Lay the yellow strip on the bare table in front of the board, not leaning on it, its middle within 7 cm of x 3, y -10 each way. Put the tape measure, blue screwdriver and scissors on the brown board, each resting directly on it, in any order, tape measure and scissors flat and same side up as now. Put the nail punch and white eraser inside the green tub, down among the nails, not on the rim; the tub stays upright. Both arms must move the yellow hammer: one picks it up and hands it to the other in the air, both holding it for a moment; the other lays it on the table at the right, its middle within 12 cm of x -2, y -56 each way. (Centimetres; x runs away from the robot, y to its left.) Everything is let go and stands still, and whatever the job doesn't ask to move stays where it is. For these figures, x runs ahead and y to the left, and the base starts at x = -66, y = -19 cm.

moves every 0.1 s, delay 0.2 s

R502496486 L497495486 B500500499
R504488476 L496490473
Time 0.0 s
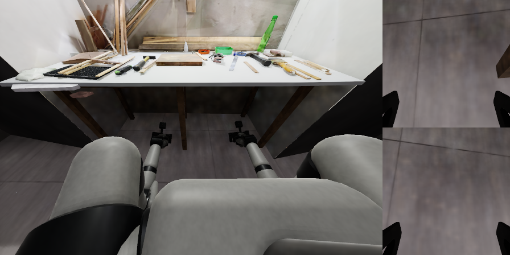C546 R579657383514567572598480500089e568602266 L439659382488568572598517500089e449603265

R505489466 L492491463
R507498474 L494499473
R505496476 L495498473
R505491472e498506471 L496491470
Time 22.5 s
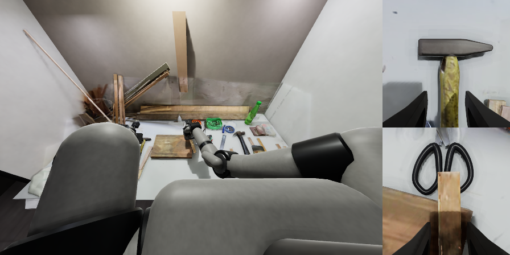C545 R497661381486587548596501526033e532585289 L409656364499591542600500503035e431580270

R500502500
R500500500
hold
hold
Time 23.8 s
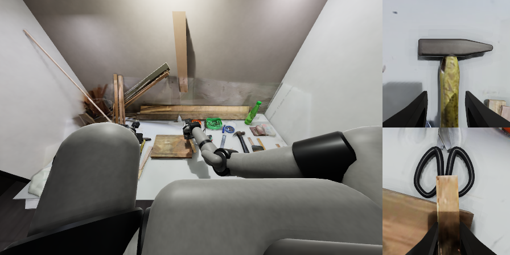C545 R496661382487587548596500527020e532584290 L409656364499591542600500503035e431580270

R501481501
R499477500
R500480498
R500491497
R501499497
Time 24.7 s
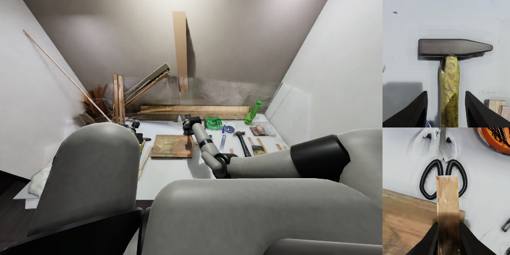C545 R497651383487587548596500527019e532587287 L409656364499591542600500503035e431580270

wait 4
R493499487499495499490
R485499473498491499490
R483503467497489499490
R487507466497490499490
R486505467498490500490
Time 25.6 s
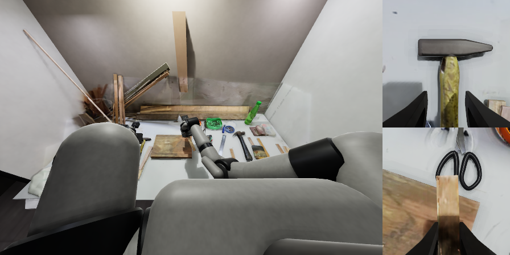C545 R492650376484587546594498535019e533590283 L409656364499591542600500503035e431580270

R484502468498490501490
R485502468499489500490
R485502468500489500490
R484503467500489501490
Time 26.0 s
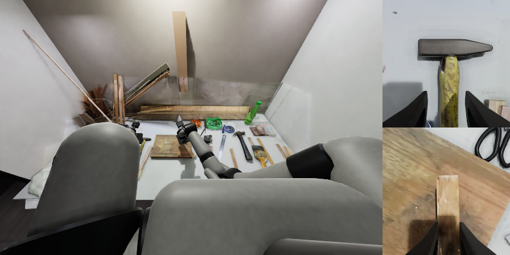C545 R486651363478588542587498549019e537596276 L409656364499591542600500503035e431580270

R485503468500489501490
R485502468500489501490
R485502468500489501490
R484502468500489501490
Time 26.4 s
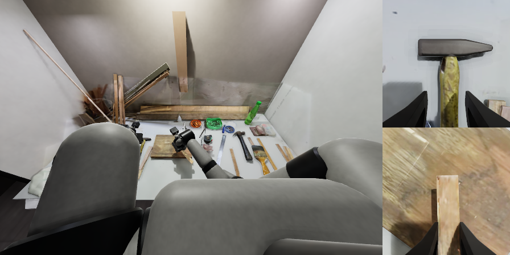C545 R479652350472588539579498562019e542600270 L409656364499591542600500503035e431580270

R484502467500489501490
R484501468500489502490
R484503468500489502490
R484505469500490502490
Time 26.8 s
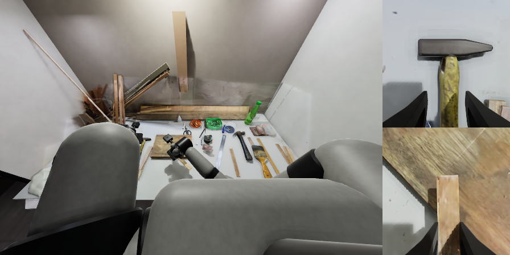C545 R472652336465587534568499573019e546602266 L409656364499591542600500503035e431580270

R483505470500490502490
R487515478499492502490
R491526486499493501490
R495532489499495499490
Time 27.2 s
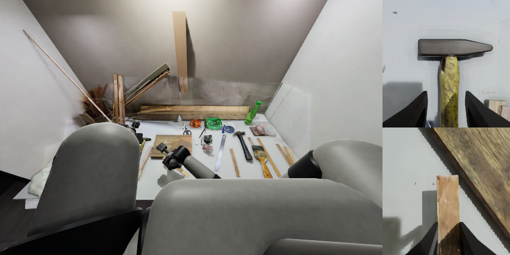C545 R466654324459586529557500582019e549603263 L409656364499591542600500503035e431580270

R499522494500497499490
R499510501
R499503502501500501515
R499501501500500500515
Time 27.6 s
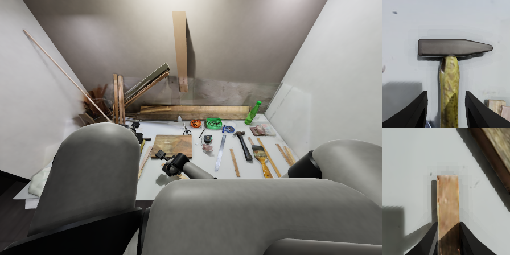C545 R464664320458587525552500585019e550604263 L409656364499591542600500503035e431580270

R499499501500500500514
R500499502
R500499503
R500499503
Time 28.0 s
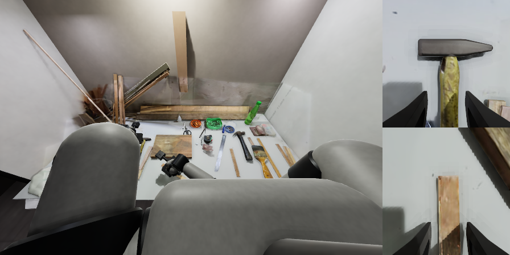C545 R464665319457587525552501585033e550604263 L409656364499591542600500503035e431580270

hold
R500476502
R500453502
R497461501
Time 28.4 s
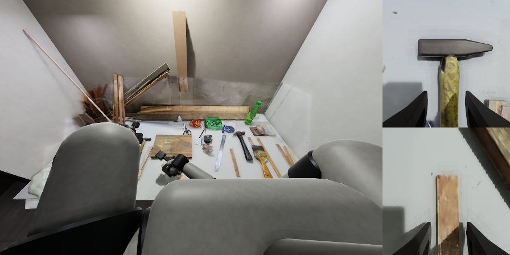C545 R464665319458587525552500585033e550604263 L409656364499591542600500503035e431580270

R498485502
R502501499
R503503497
R502502497
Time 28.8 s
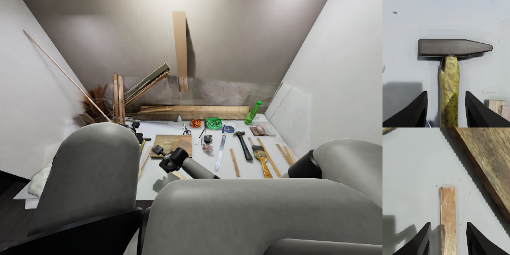C545 R462653320456586526552501585033e550603263 L409656364499591542600500503035e431580270

R502502498
R501501499
hold
hold
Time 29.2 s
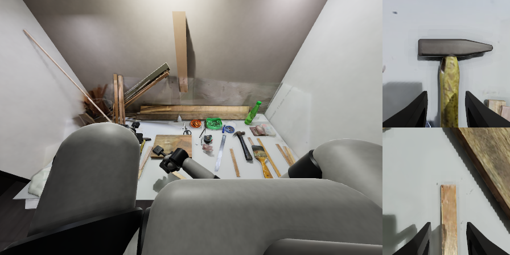C545 R463653319456586525552501585033e550603263 L409656364499591542600500503035e431580270

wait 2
L501502501
L502504503
L502504503
L503504503500501500500
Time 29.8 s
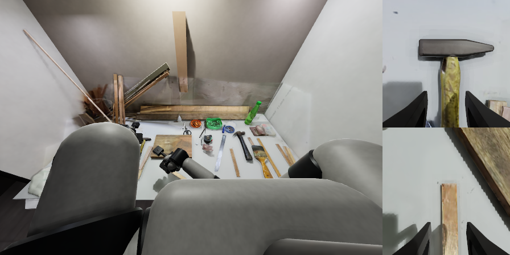C545 R463654319457587525552501585033e550603263 L408656364498591541600500504035e432580270

L502504504
L503503503
L503503504
L502504504
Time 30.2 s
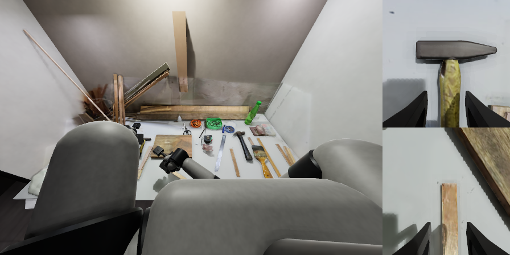C545 R463654319457587525552501585033e550603263 L409659365498591541600501503035e433580272

L502504503
L503504504
L502504505500501500500
L502503504
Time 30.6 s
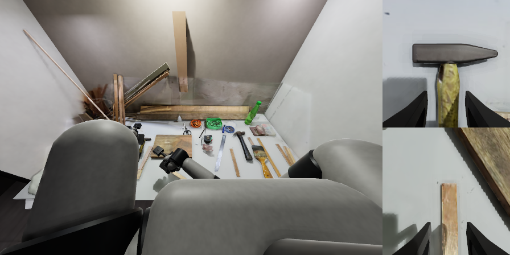C545 R463654319457587525552501585033e550603263 L409661366498591541600501503035e434580274

L502503504
L502504504
L502504503
L503503504
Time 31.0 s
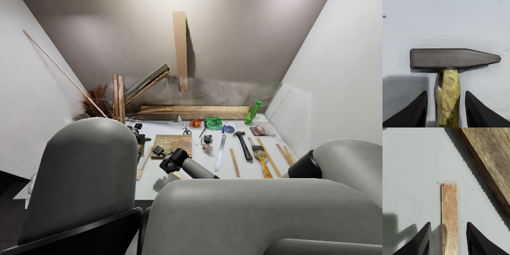C545 R463654319457587525552501585033e550603263 L409663367498591541600501503035e436579277

L502504505
L502503504
L503502503
L502501502
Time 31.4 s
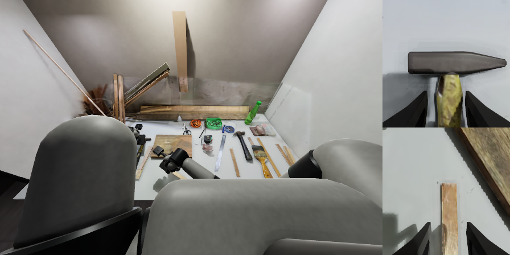C545 R463654319457587525552501585033e550603263 L409665368498591541600501503035e438578279

L501501501
L501501501
L501502501
hold
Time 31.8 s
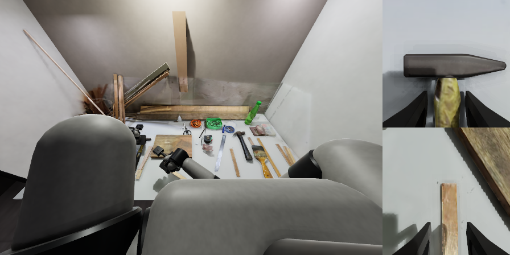C545 R463654319457587525552501585033e550603263 L409666368498591541600501502035e439578281

L501501501
L500501501
L501502500
L501501500
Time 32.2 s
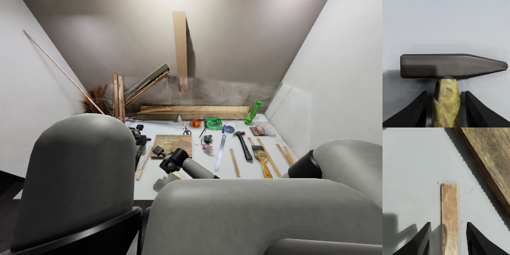C545 R463654319457587525552501585033e550603263 L410667368498591541600501502035e440578281

L501501501
L500502500
L500503500
L501503500
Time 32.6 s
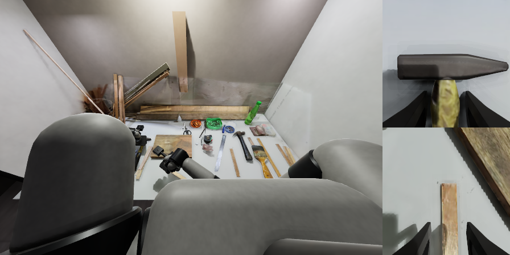C545 R463654319457587525552501585033e550603263 L410668369499591541600501502035e440578282

L500500500
L500500500
hold
L500502498
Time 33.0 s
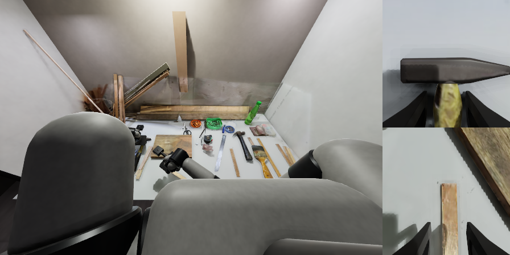C545 R463654319457587525552501585033e550603263 L409668369498591541600501502035e441577283

hold
hold
L501500499500500500495
L502499498500500500495
L501500497500500500466
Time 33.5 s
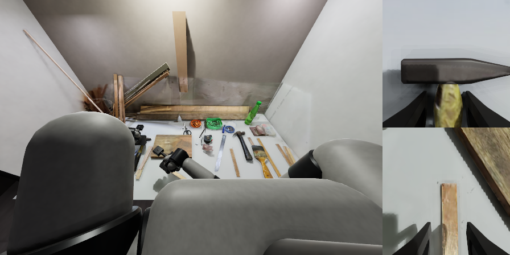C545 R463654319457587525552501585033e550603263 L409668369499591541600501502034e441577284

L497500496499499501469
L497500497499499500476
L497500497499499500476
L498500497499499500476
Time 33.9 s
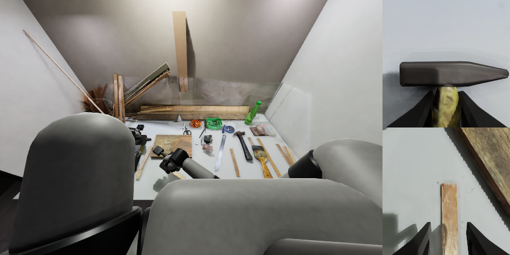C545 R463654319457587525552501585033e550603263 L410667370499591542600500501025e440578282

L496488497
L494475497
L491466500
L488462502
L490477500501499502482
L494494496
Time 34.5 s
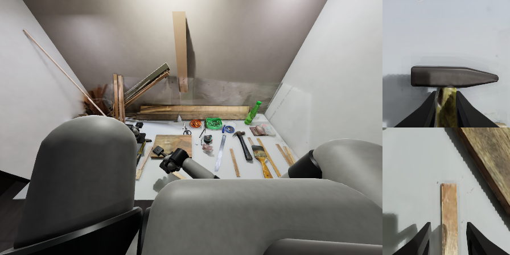C545 R463654319457587525552501585033e550603263 L410659369500591541600499501009e436578278

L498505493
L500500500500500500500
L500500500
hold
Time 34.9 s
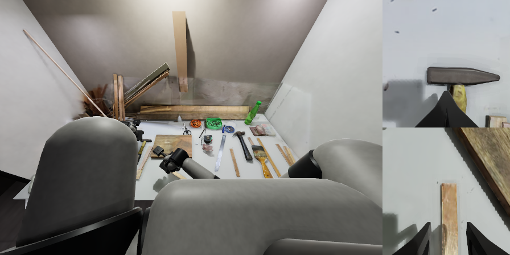C545 R463654319457587525552501585033e550603263 L408655369499591542600500502000e434577276

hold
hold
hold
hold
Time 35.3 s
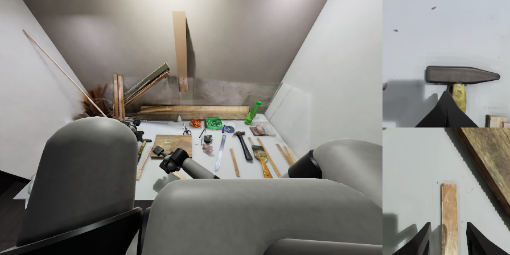C545 R463654319457587525552501585033e550603263 L408656369499591542600500502000e434577276

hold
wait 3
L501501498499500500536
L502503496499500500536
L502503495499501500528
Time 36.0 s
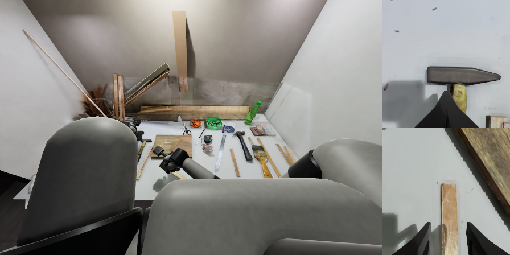C545 R463654319457587525552501585033e550603263 L408656369499591542600501502004e434577276

L502504494499501500508
L502504493
L502503495
L501504494
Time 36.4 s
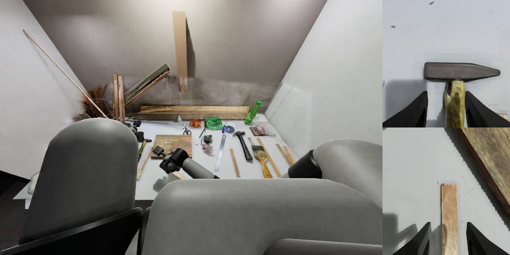C545 R463654319457587525552501585033e550603263 L409657368499591542600501501034e433578275

L501503494
L501503495
L501503495499501499500
L500503495
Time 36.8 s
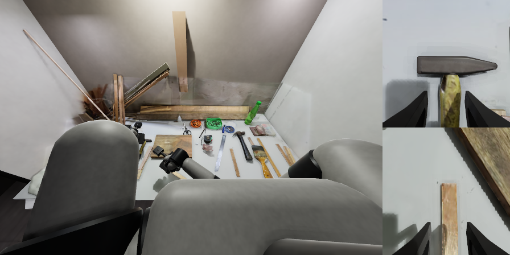C545 R463654319457587525552501585033e550603263 L410659366499591542600501500034e433579273

L500502496
L504504497
L504505497
L503503499
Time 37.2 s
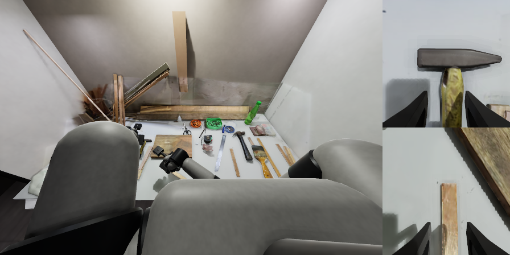C545 R463654319457587525552501585033e550603263 L410660364499591541600501500034e433580272

L503504501
L502505503
L503505502
L500500500500500500500
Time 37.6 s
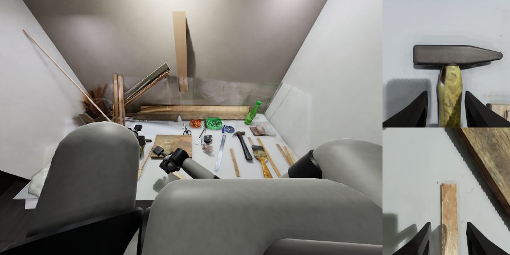C545 R463654319457587525552501585033e550603263 L410663363499591541600501500034e433581271

L500500500
hold
hold
hold
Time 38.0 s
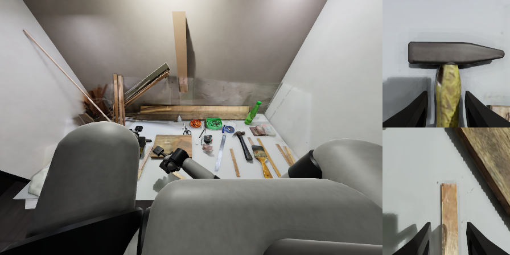C545 R463654319457587525552501585033e550603263 L411664363500591541600500500034e434581272

hold
hold
hold
hold
L501501502
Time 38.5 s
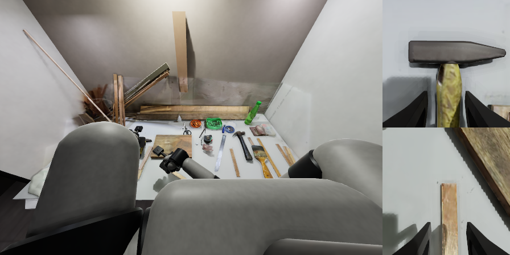C545 R463654319457587525552501585033e550603263 L411664363499591541600501500034e434581272

L501503505
L502502505
L502497511501502500500
L502498511
